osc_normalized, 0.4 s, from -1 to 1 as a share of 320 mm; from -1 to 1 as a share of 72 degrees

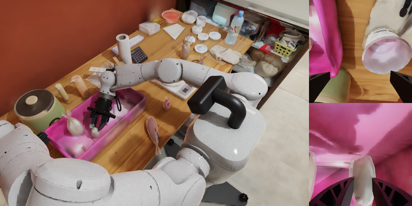R 466 186 70, -28 76 -58, -94 -34 0, 21. L 480 427 206, 42 4 -91, -9 100 0, 89. Camera -28 321 868, 39 -45 -81, -76 -65 0

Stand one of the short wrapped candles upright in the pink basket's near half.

[0.000, 0.001, -0.030, 0.000, 0.000, 0.000, 0.76, 0.000, 0.000, 0.000, 0.000, 0.000, 0.000, -0.99]
